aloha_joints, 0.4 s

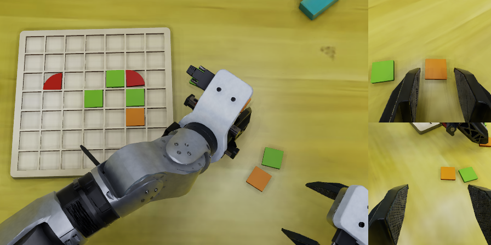R joints 21 -66 0 -21 38 3 42, 194 -159 68, 43 72 -54, 86 -51 0, 59. L joints -51 10 -49 15 -52 39 27, 347 -87 26, 65 -46 -60, -58 -82 0, 34. Camera 100 -19 705, 31 0 -95, 1 -100 0
[-0.894, 0.178, -0.857, 0.257, -0.901, 0.681, 0.466, 0.41, 0.369, -1.147, -0.006, -0.361, 0.660, 0.049, 0.732, 0.71]

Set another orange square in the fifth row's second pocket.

[-0.859, 0.167, -0.893, 0.341, -0.847, 0.585, 0.406, 0.41, 0.369, -1.147, -0.005, -0.361, 0.660, 0.049, 0.732, 0.72]
